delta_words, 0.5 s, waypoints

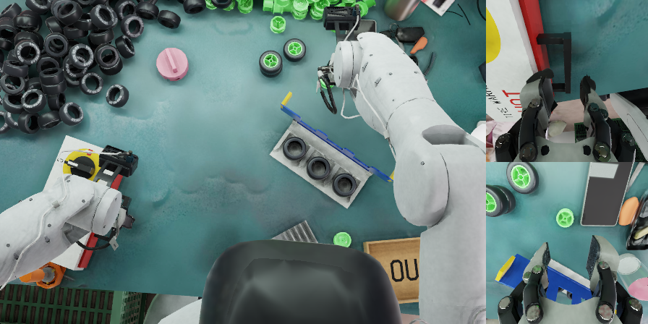R 198 1193 389, -3 96 26, 100 3 2, 52. L -255 1214 98, 0 100 0, 94 0 -33, 33. Camera 1299, 0 99 17, 100 0 0

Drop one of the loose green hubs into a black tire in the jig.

R left 10 down 33 away 12 tipaway 5 ccw 4 tipright 1 open 4 L right 0 open 1
